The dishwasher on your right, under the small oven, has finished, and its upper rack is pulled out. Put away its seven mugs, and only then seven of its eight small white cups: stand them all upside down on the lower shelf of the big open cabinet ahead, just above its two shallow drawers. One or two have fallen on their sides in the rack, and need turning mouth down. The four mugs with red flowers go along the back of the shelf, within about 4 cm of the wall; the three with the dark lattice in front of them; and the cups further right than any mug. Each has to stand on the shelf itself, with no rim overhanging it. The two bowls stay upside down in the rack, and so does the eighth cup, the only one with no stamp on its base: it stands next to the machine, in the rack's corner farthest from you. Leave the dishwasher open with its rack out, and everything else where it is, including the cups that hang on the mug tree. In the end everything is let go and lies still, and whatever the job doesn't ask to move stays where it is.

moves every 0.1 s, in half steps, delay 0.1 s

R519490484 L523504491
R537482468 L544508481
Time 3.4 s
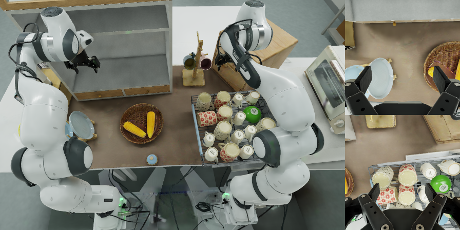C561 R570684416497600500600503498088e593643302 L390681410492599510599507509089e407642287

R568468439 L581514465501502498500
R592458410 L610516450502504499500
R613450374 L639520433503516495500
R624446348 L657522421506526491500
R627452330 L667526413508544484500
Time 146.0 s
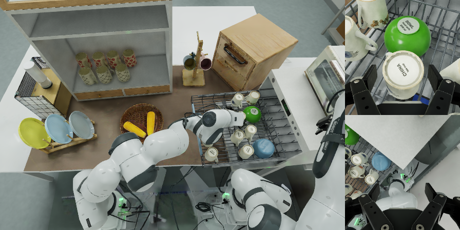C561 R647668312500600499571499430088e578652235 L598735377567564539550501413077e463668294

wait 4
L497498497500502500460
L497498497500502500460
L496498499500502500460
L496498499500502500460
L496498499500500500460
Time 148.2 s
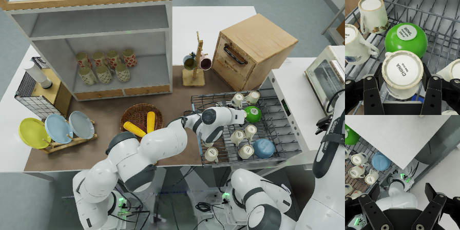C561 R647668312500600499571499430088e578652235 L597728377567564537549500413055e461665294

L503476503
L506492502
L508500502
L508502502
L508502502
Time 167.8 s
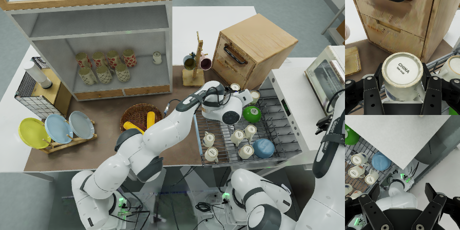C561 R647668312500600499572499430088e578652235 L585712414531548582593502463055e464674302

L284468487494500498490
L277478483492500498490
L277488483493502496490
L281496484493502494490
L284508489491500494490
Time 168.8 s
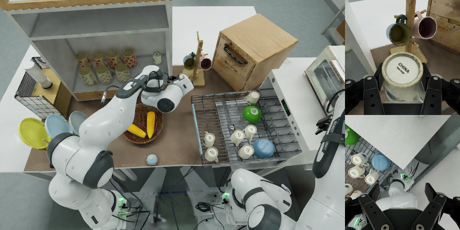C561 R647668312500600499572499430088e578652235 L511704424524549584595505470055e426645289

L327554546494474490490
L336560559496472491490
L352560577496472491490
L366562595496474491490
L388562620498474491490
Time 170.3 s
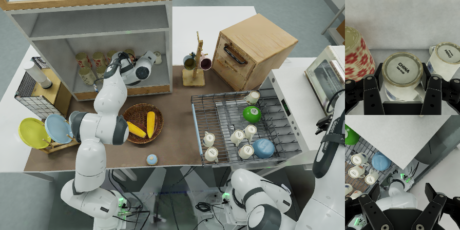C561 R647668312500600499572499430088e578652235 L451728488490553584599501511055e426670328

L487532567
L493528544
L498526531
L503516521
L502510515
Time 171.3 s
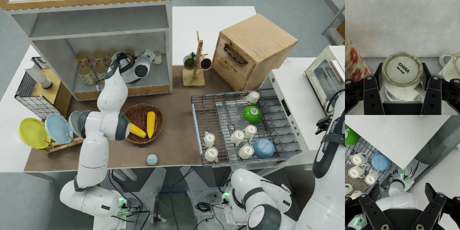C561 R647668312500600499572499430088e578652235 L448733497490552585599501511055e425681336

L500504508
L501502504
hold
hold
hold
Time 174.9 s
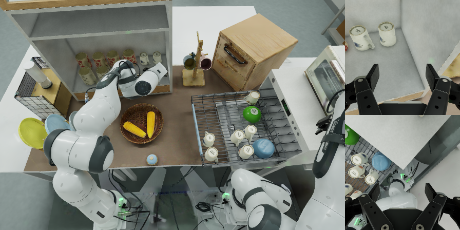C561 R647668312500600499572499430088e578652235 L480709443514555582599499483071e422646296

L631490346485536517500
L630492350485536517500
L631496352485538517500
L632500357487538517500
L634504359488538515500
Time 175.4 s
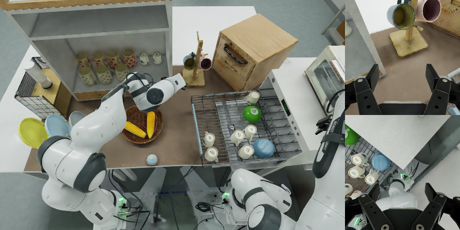C561 R647668312500600499572499430088e578652235 L509706418530562572592501461071e421643286

L635508362488538515500
L637512364488540515500
L638514366488540515500
L641514369488540515500
L646514375490540516500
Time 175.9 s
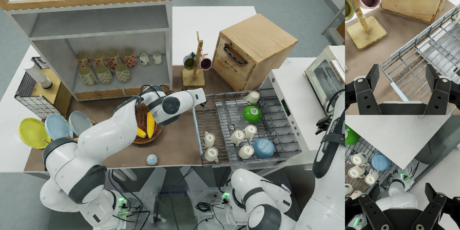C561 R647668312500600499572499430088e578652235 L537707392543569559580501440071e425643282

L653520381490538514500
L660526387491536512500
L663532391493532513500
L666536394493528511500
L669542399496522509500
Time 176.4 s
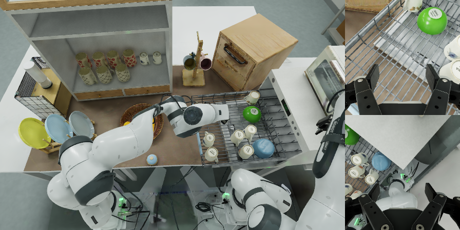C561 R647668312500600499572499430088e578652235 L565711368551573545566500425071e433645283

L667544405496516507500
L655550427498508508500
L643552444498504506500
L616552474
L596550498
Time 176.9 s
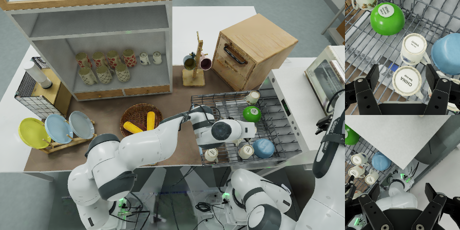C561 R647668312500600499572499430088e578652235 L592720350553576538559499419071e449653287

L561534512
L535516515503498505500
L518502511503498505500
L509494506503498505500
L503494503503498505500
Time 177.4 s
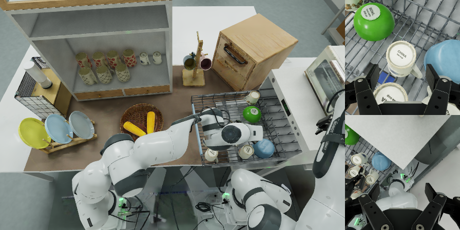C561 R647668312500600499572499430088e578652235 L601726350554576537559498419071e457660290

L502496501502498507500
hold
hold
L502504501
L501504502
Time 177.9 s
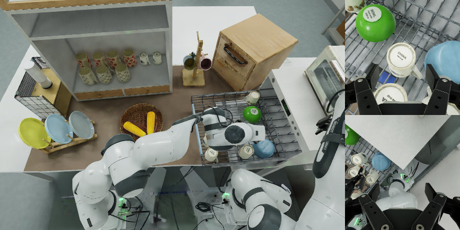C561 R647668312500600499572499430088e578652235 L602725350551576539560501420071e458661290

L499504502
hold
hold
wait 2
L503506505500502500506
L508512510500502500506
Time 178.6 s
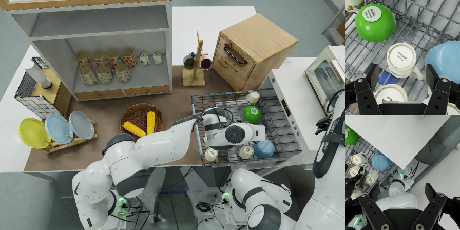C561 R647668312500600499572499430088e578652235 L602725351551577539560501420071e459661290

L514522516500502500505
L519528522
L525532523
L527532524
L527528522
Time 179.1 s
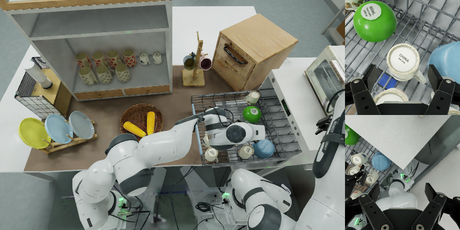C561 R647668312500600499572499430088e578652235 L604729353550577539560501420077e461664291

L528524520
L523518516
L519512515
L513506512
L510502509
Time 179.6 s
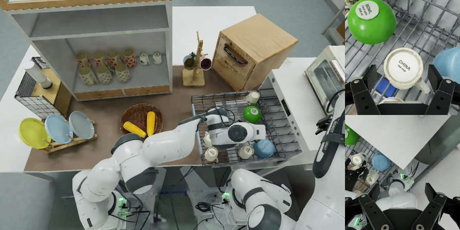C561 R647668312500600499572499430088e578652235 L607734355550577539561501420077e464668293

L509498506
L507498504
L505498503
L503500503
hold
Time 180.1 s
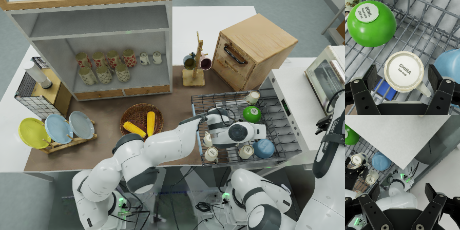C561 R647668312500600499572499430088e578652235 L607734356550577539560501420077e465669294

hold
L503500497
L502500494
L502500494
L499500496
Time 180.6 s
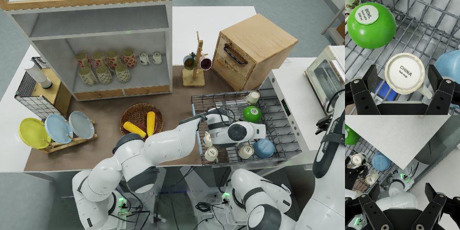C561 R647668312500600499572499430088e578652235 L608734356551576539559501419077e465669294

hold
hold
L498500499498498499460
L498500499498498499460
L499500498498500499460
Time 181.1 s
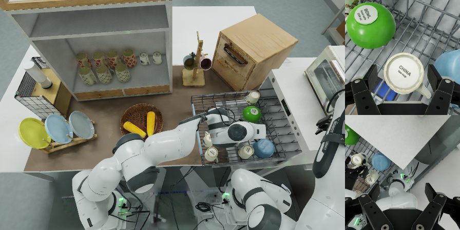C561 R647668312500600499572499430088e578652235 L608734356552576539559501419067e465669294

L499500498500500500460
L499502498500500500460
L499502498500500500460
L499502498500500500460
hold
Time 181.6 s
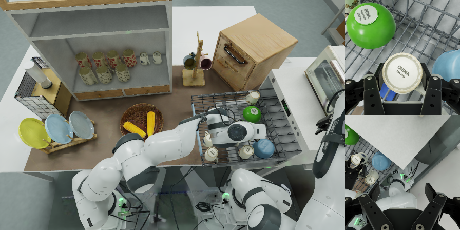C561 R647668312500600499572499430088e578652235 L608734356552576539559501419055e465669294

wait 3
L499492498
L498482499
L498470499
L498456499
L498440499
L496432501
L493446502
L491462504
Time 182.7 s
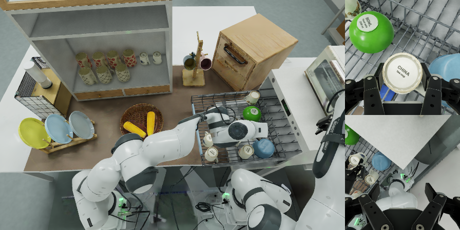C561 R647668312500600499572499430088e578652235 L609728356553575538559499419055e464668294

L491478504
L492488506
L492490506
L492490506
L495490505
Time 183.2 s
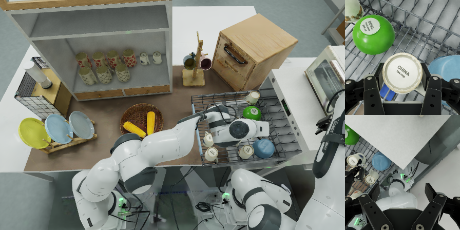C561 R647668312500600499572499430088e578652235 L608725356553576538559500419055e463667293

L497490503
L498494499
hold
hold
hold
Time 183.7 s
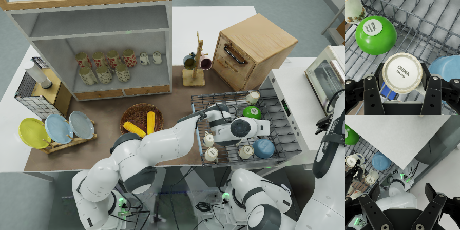C561 R647668312500600499572499430088e578652235 L608724356552576539559501419055e463667294

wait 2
L493488513
L484476523
L468464545
L455456563
L434452586500496500490
L418452601
L396458613500492500490
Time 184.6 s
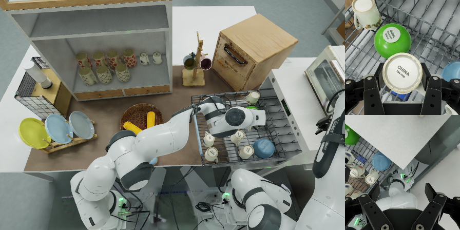C561 R647668312500600499572499430088e578652235 L601717367552576539560501420055e459665296

L380462620499488502490
L366470618498484501490
L357474614498482501490
L347484603498480501490
L340490593499478502490
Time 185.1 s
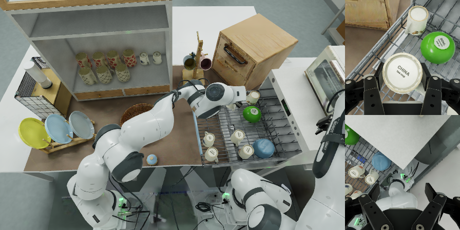C561 R647668312500600499572499430088e578652235 L579709393548576544567500426055e449659300

L330500580500476500490
L324506572500476500490
L318514562501476498490
L312520556503476497490
L310526548503474497490
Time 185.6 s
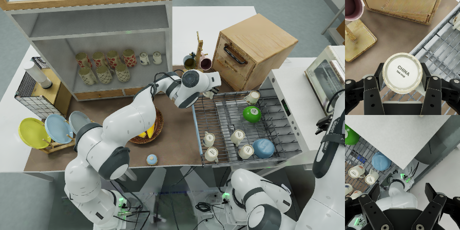C561 R647668312500600499572499430088e578652235 L549708411539578549578501437055e437652299

L308532541503474497490
L309536537503474497490
L310538537503476497490
L317540545503476497490
L323540551503476497490
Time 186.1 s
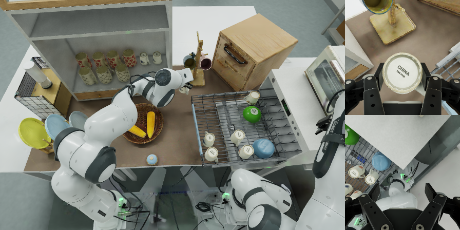C561 R647668312500600499572499430088e578652235 L513715422530578555587501451055e427647294

L347536565505478497490
L369532575505480495490
L398526591505484495490
L420524609505486495490
L444522628505488497490
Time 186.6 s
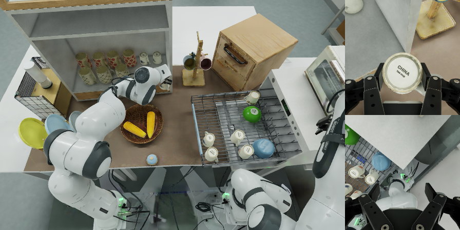C561 R647668312500600499572499430088e578652235 L485722434522579557593500463055e422646296

L460520645507490498490
L477518651507492498490
L487518654505494497490
L492516649
L495516645
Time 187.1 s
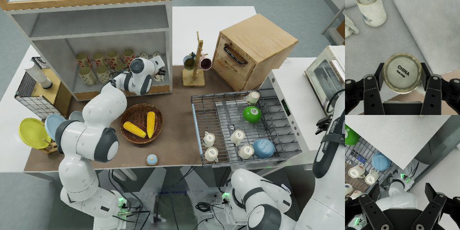C561 R647668312500600499572499430088e578652235 L476725455520578560595500468055e424654309

L499518632
L500522620
L504528594
L505532576
L507532553
